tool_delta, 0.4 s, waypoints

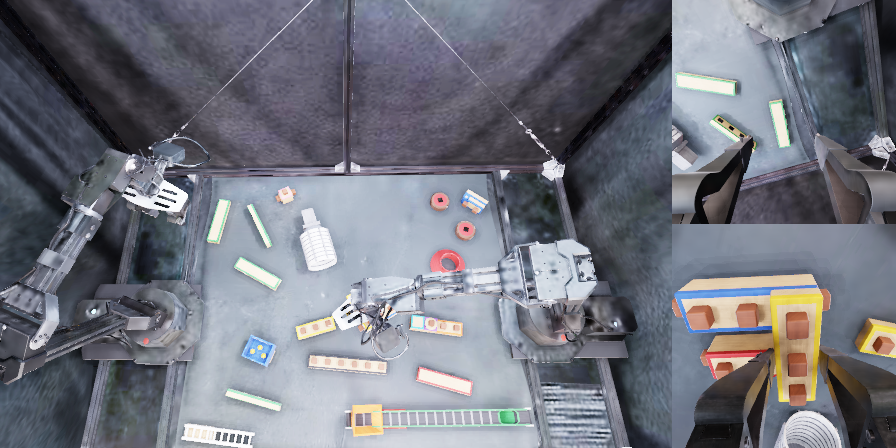R 44 1001 207, -3 100 5, -86 0 -52, 31. L -385 820 377, 0 100 0, -94 0 34, 56. Camera 1056, -2 92 40, 100 2 0

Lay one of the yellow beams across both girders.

R506495502501501500469 L500500500500500500501
